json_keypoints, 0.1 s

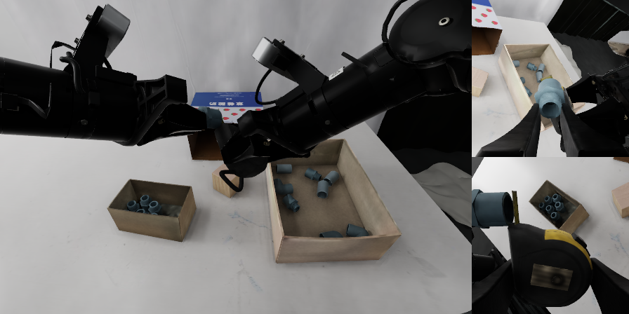R 232 -43 272, 23 68 -69, 56 -67 -48, 67. L 229 32 325, 55 -69 -47, -44 -72 54, 18. Camera -33 -29 482, 77 1 -63, 1 -100 -1
{"right": {"points": [204.3, -124.8, 355.5, 207.3, -13.1, 293.5, 256.4, -72.1, 251.4]}, "left": {"points": [162.9, 115.0, 382.0, 220.5, 18.7, 335.7, 237.3, 46.2, 315.1]}}

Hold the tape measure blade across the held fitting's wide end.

{"right": {"points": [211.1, -137.0, 341.2, 225.1, -41.3, 266.6, 251.8, -72.7, 245.6]}, "left": {"points": [162.9, 115.0, 382.0, 224.5, 25.2, 330.8, 233.3, 39.6, 320.0]}}
